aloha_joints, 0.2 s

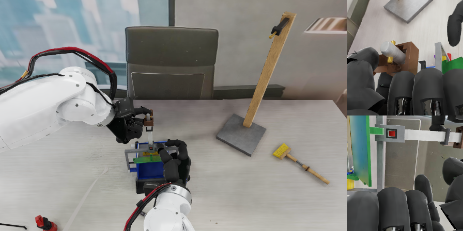R joints -106 -100 58 -95 -15 9 -45, 453 4 188, 79 54 29, -59 55 59, 24, tips -17 -131 192, -8 -161 192, -19 -117 104, -8 -115 99, 5 -116 88. L joints 23 -47 -9 -89 -142 32 52, 542 53 217, 67 -73 -15, -26 -4 -97, 13, tips -12 145 196, -9 161 188, -13 122 113, 1 121 103, 13 122 90. Camera 90 -16 695, 69 -1 -73, -2 -100 0
[0.401, -0.817, -0.164, -1.561, -2.485, 0.556, 0.911, 0.14, -0.012, 0.145, 0.196, -0.009, 0.161, 0.188, -0.013, 0.122, 0.113, 0.001, 0.121, 0.103, 0.013, 0.122, 0.090, -1.852, -1.749, 1.020, -1.662, -0.253, 0.159, -0.786, 0.25, -0.017, -0.131, 0.192, -0.008, -0.161, 0.192, -0.019, -0.117, 0.104, -0.008, -0.115, 0.099, 0.005, -0.116, 0.088]

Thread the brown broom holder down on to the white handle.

[0.407, -0.820, -0.162, -1.557, -2.476, 0.555, 0.901, 0.00, -0.012, 0.145, 0.196, -0.009, 0.161, 0.189, -0.013, 0.122, 0.113, 0.001, 0.121, 0.103, 0.013, 0.122, 0.090, -1.852, -1.749, 1.020, -1.662, -0.253, 0.159, -0.786, 0.27, -0.017, -0.131, 0.192, -0.008, -0.160, 0.191, -0.019, -0.117, 0.104, -0.009, -0.115, 0.098, 0.005, -0.116, 0.088]
